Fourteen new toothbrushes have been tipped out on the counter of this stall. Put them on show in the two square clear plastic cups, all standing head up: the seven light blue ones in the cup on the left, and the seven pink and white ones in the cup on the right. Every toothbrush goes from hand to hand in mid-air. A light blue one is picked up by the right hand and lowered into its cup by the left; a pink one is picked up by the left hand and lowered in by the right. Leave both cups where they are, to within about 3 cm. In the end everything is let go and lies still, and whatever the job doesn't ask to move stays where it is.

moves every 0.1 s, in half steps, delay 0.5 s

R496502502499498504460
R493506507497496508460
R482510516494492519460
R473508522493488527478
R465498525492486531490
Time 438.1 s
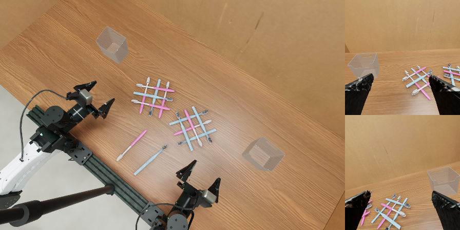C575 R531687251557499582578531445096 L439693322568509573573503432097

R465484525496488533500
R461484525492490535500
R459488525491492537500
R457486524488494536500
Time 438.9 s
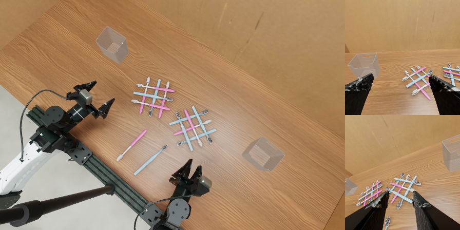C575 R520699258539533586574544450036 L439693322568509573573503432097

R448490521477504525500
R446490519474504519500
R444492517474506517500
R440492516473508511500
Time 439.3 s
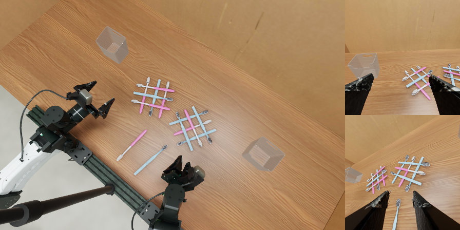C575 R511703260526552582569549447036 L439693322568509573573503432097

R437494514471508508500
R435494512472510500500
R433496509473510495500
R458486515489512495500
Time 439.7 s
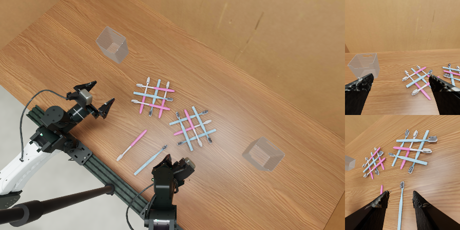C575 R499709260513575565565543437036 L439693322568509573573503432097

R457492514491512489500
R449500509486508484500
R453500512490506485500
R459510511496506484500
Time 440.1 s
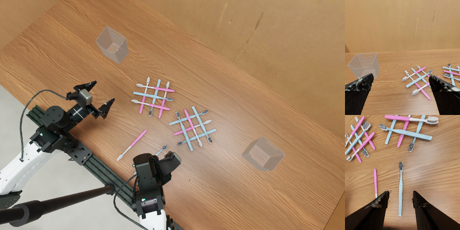C575 R488714258511589545566527430036 L439693322568509573573503432097

R463516511500506484500
R463522509500504482500
R471514512502504486500
R480510519507504491500
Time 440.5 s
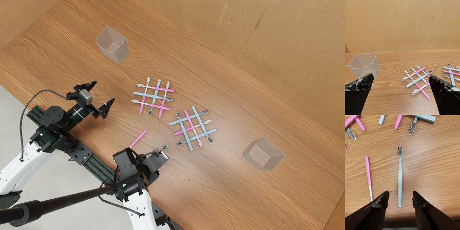C575 R478719256518594528567509426035 L439693322568509573573503432097

R489508522512504496500
R493508521512502498500
R496510515508500497500
R503514506505500493500
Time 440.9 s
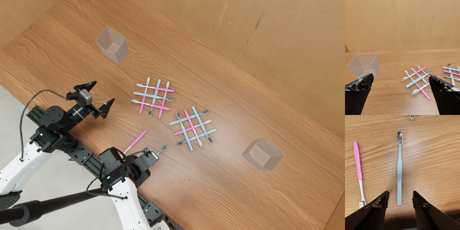C575 R473725254526594522568499426035 L439693322568509573573503432097

R504516503503500494500
R504514503505500493500
R504514503505500493500
R504510503505500493500
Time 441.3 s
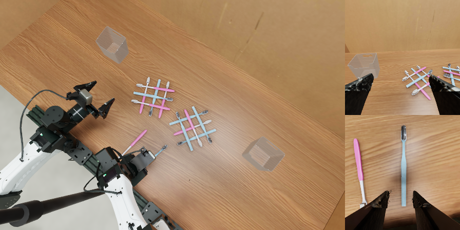C575 R471727255526594523566500425035 L439693322568509573573503432097

R505506505503500496500
R505500507505498495500
R503500508505498495500
R505498505503498496500
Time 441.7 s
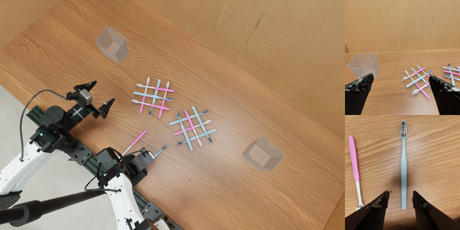C575 R471730255527594523566499425035 L439693322568509573573503432097

R505498507503500496500
R503498508505500495500
R503498508505498495500
R503498508503498496500
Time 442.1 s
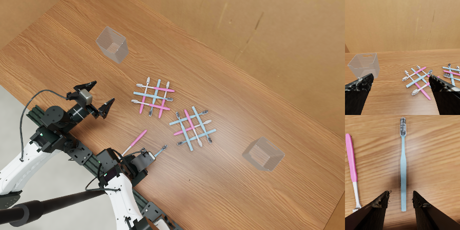C575 R471731255527594523566499425035 L439693322568509573573503432097

R505498505503498496500
R505498505503498496500
R505498505503500496500
R503498508503500496500
R503498508503498496500
R503496508503498496500
R503496508505498495500
R503496508505500495500
R503496508505500495500
R503496508505498495500
R503496508503498496500
R503496508503498496500
R503496508505498495500
R503496508505500495500
R503496508505498495500
R503496508505498495500
R503496508503498496500
R503496508503498496465 L510496501494502501460
R503496508505498495465 L520494501488504504460
R503494508505498495488 L542484501478508505479
R503494508505500495500 L557460501472510504500
R503494508505500495500 L565444504470510502500
R503494508505498495500 L569442507468508500500
R496468519510498497500 L573446505464510501500
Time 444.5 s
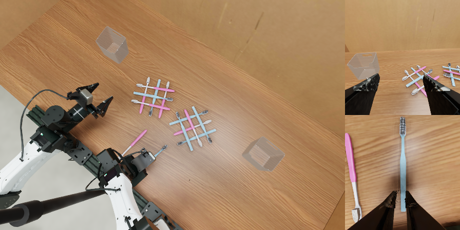C575 R471732255527594523566499425000 L440696323568515571572502431058

R492442531516498498500 L577454502460510503500
R488412536522492501500 L575454501464510501500
R483390540529488504500 L572452499467512496500
R488394534527486505500 L560454498473510495500
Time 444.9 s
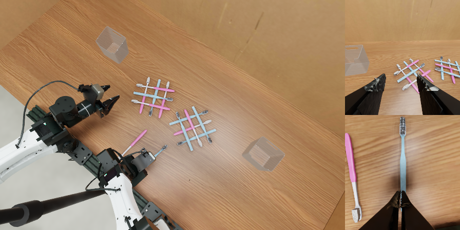C575 R471732255527594523566499425000 L449694322571530563567496426056

R505402538531482502500 L564454496471512496500
R523406541536478501500 L572450495469514496500
R527422537530482498500 L562456494477512495500
R534432546530478496500 L563456492475512495500
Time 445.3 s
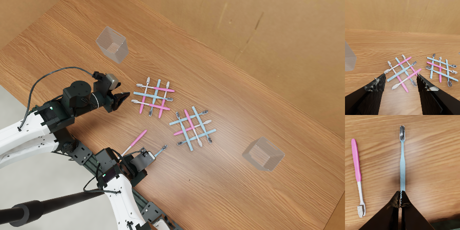C575 R471726255528593524566500425000 L459691323570549552566485426055

R537440556530474496500 L565458492471514498500
R534448546526476495500 L562458496477512495500
R536456544523472493500 L562458494475512495500
R537464552525470493500 L561460492471514498500
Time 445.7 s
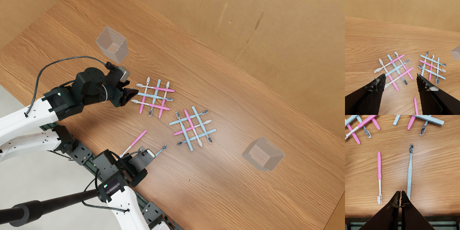C575 R472710260520589541572516432000 L469688324570561538563473427055

R536468548523472491500 L562460494475512497500
R537472550521468491500 L566464494473512497500
R537474556523466493500 L569466491471514498500
R530480547519470492500 L565468492475512497500
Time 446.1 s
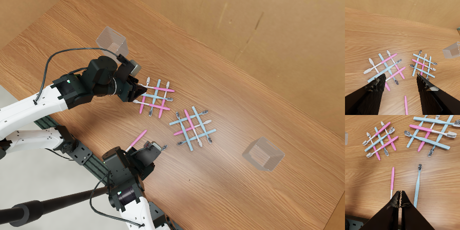C575 R476703267514582555575527440000 L475686324569567527561466429055

R524486547517466494500 L565478488473512497500
R525488557520464495500 L569486485469514498500
R522496550514468496500 L563488488473512497500
R516494548514468496500 L557500485473512497500
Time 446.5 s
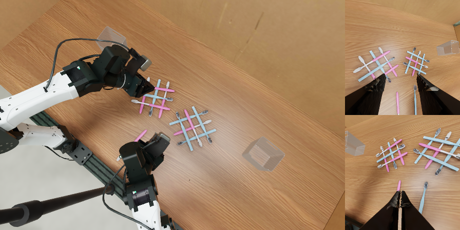C575 R485698279508572569581536453000 L484683324566574511560457432055

R515478557520468497500 L554502483475512497500
R523466566526468499500 L558506482474512499500
R525462569528468498500 L556520481482508498500
R523454568530468500500 L550526483489506495500
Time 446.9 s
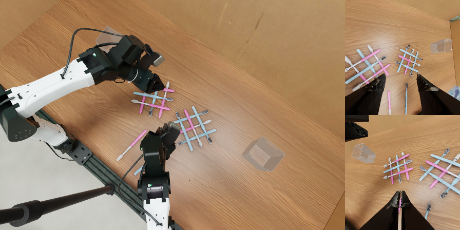C575 R492696289501563578585540467000 L492684324564577497558449437055

R516450560528470498500 L542522485495502495500
R508454547520476497500 L534528486
R505458538512482496500 L530536484
R506460533510488497500 L526542485495502505500
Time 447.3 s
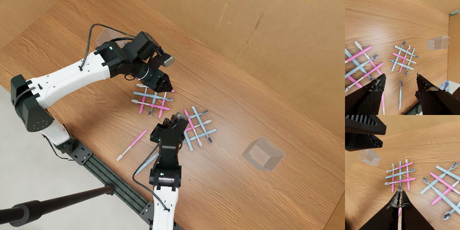C575 R497695296493556582587543478000 L498687323561578486558444440055

R505462526510492497500 L521540487495500505500
R505468520508496497500 L519532492
R504470516507496495500 L513522494
R506470515509498495500 L509520495
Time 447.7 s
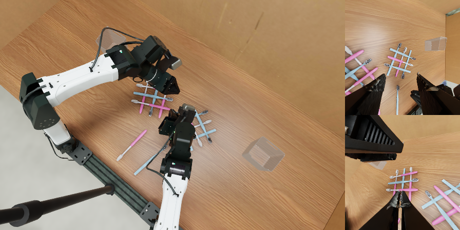C575 R500694305482549585588547492000 L505690321564575485555441440055

R506470515509498495500 L507518495
R502474512508498497500 L505514495
R497478508506498499500 L506508497498502500500
R495482507506498501500 L506504497
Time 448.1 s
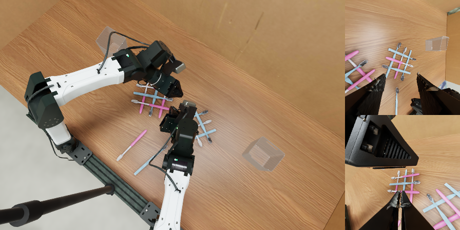C575 R501693306480549585588547494000 L507693320563576484555441441055

R493486505504498503500 L506500497500502498500
R492488503 L506498499
R494488503 L506500499
R494488503 L506500499
R494490503 L506500497
R494490503 L506498497
R494490503 L506500499
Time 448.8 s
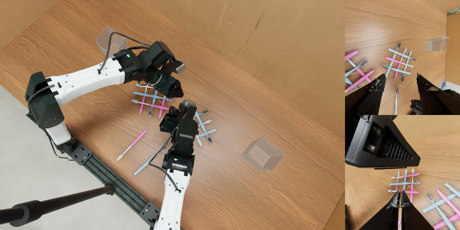C575 R500693306480548585588547494000 L507693320563576484555441441055

R494490503 L506500499
R494490503 L506498497
R494490503 L506500497
R494490503 L506500499
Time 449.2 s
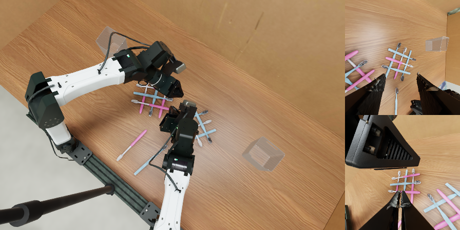C575 R500692306480548585587548493000 L507693320563576484555441441055

R494490503 L506500497
R496492502 L506500497
R496494501 L506500499
R496494501 L506500499
R496496501 L506500499
R498496500 L506500499
R498496500 L506498499
R498496500 L506500497
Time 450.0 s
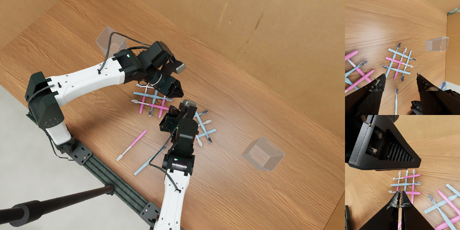C575 R500692306480547586587548494000 L507693320563576484555441441055

R498496500 L504500498
R498496500 L504500499
R498496500 L504500498
R498496500 L506500497
R498496500 L504500499
R498496500 L504500498
L506498497
L504500498
L504500498
L506500497
R504490487500500500536 L504500498
R507482473500500500536 L504500498
R503482445492506497520 L504500498
R499490426483514494500 L506500497
R504496437485516494500 L504500498
R497510446483520490500 L504500498
R486534441477524491500 L504500498
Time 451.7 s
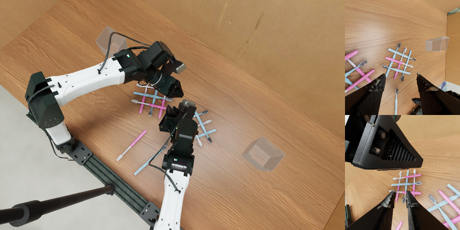C575 R499691305478547586587549495035 L507693320563576484555441441055

R485540443475526491500 L504500498
R487540445475530491500 L504500498
R487544447474534489500 L504500499
R490546451474534489500 L504500498
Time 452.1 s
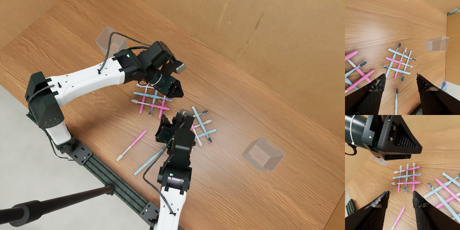C575 R497688295481553583587547489035 L508693320563576484555441441055

R492546451476536489500
R489546449474538489500
R492542453478536489500
R492540455480538488500
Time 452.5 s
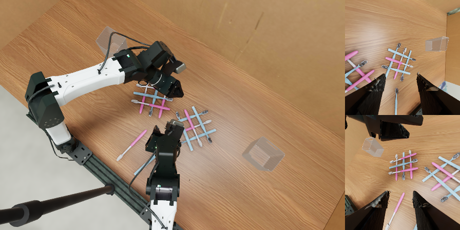C575 R489694284489566574588541476035 L508693320563575483555441441055

R488544453478540487500
R488544457478538489500
R487538463482538488500
R484534468485538490500
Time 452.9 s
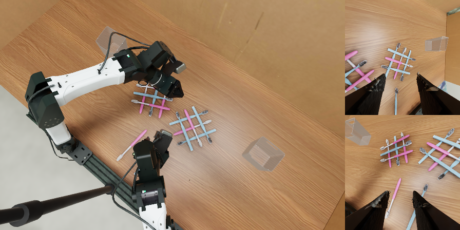C575 R483701275498576565587533463035 L508693320564575483555441441055

R481528476487536492500
R482532482489536491500
R482536486489534491500
R484538488489530491500
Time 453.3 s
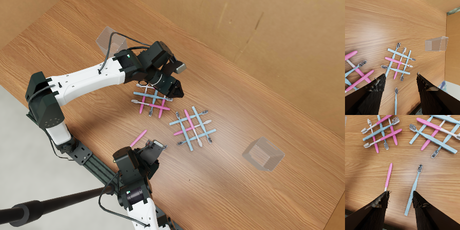C575 R477711264511587549583519447035 L508693320563575483555441441055

R492524497495524495500
R497520504499520496500
R499520510499514496500
R499524510498510496500
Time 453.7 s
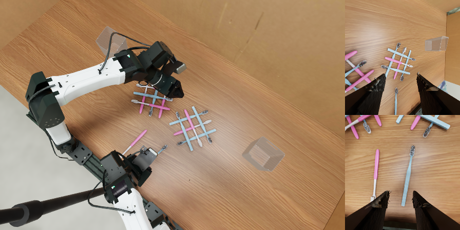C575 R472719257521592534576506435035 L508693319563575483555441441055

R499522508498508496500
R501518506498506496500
R503518506497506494500
R505514505499504494500
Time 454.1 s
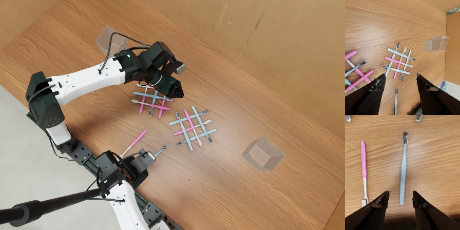C575 R471725255526593527570502428035 L508693319563575483555441441055

R504514503499504494500
R506516503
R508520501499502494500
R510516499497502494500
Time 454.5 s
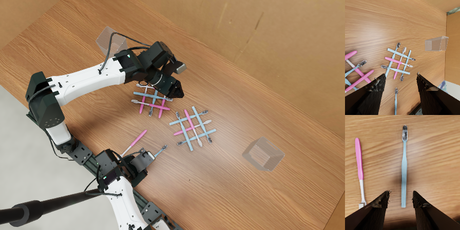C575 R471728255527593525568501426035 L508693319563575483555441441055

R513514494497502492500
R512510496497502492500
R512510496497502492500
R512510496497502492500
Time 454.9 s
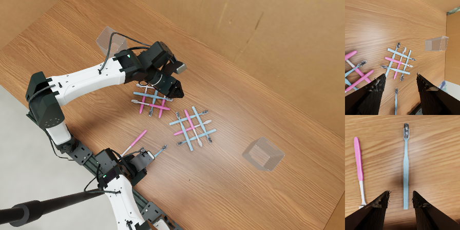C575 R470729256526593526567502426035 L508693319563575483555441441055

R512508496497502492500
R512508496497500492500
R512508496497500492500
R512508496497500492500
R512508496497500492500
R512508496497500492500
R512506498499502494500
R510504499
R508502499
R508502501
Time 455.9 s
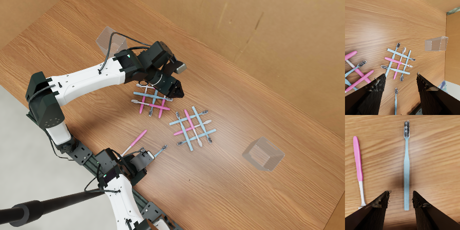C575 R470730256526593525567502425035 L508693320564575483555441441055

R508500501
R506500501
R506500501
R506500501
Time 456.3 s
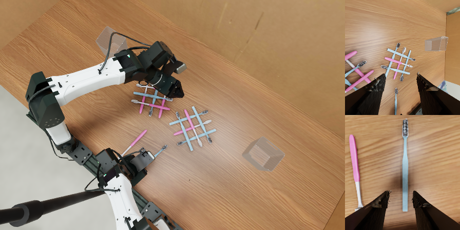C575 R470731256528593525567500425035 L508693320564575483555441441055

R506500501
R506500501
R506500501
R504500501
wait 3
R508508499
R512514498
R514522498
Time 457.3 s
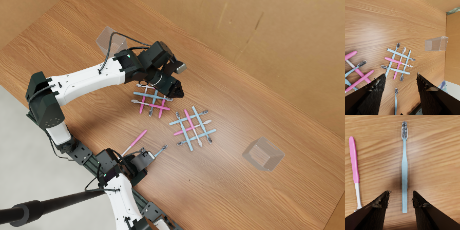C575 R471731256529593525566500425035 L508693320564575483555441441055

R512526500
R512524502
R510518501
R508514501
R506514503
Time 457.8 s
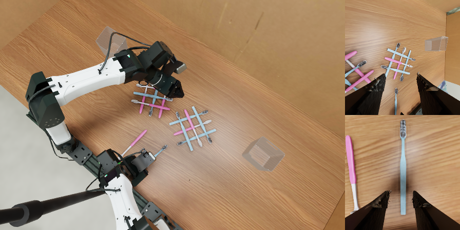C575 R471733255529592525566500425035 L508693320564575483555441441055

R504516503
R504514503
R504512501
R504510501
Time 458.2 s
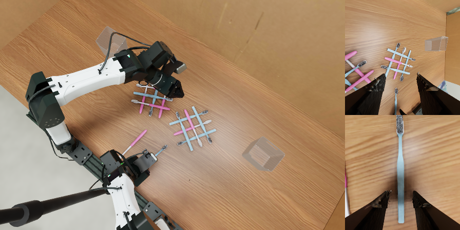C575 R473737255529592525566500425035 L508693320564575483555441441055

R504510501
R504510499
R504510498
R503510496494498501500
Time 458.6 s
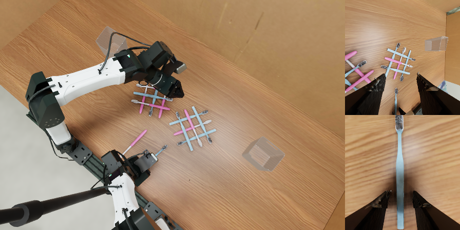C575 R473739255529592525566500425035 L508693320564575483555441441055

R503510496494498501500
R501510496
R501510496
R501510496
